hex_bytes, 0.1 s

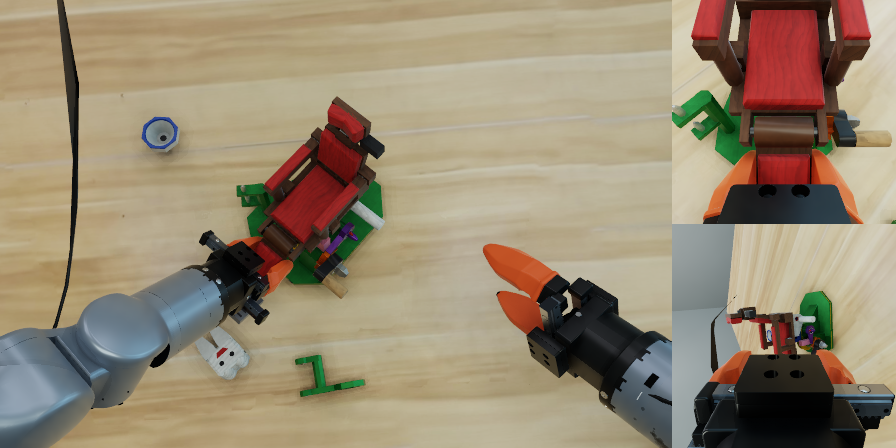R 144 512 110, -54 54 64, 35 84 -42, 63. L -76 665 170, 44 73 52, 76 0 -65, 36. Camera 756, 0 95 30, 100 0 0

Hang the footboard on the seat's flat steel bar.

8008008008008008004C580080380D8038BD7FFC10
